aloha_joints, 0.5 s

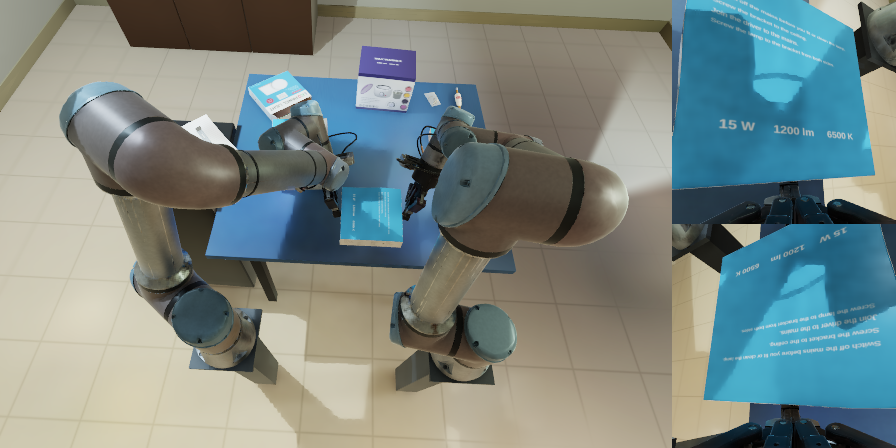R joints 80 -80 117 -95 -77 82, 357 -169 91, -48 30 -82, 86 0 -50, 0. L joints 54 -75 116 -117 -122 -127, 356 33 88, -48 -30 -83, -86 0 50, 0. Camera -189 28 986, 49 1 -87, 5 -100 2
[0.937, -1.307, 2.026, -2.043, -2.134, -2.208, 0.01, 1.402, -1.400, 2.048, -1.652, -1.340, 1.431, 0.00]

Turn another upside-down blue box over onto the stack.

[1.002, -1.419, 1.830, -1.702, -2.119, -2.133, 0.00, 1.456, -1.468, 1.818, -1.368, -1.308, 1.478, 0.00]
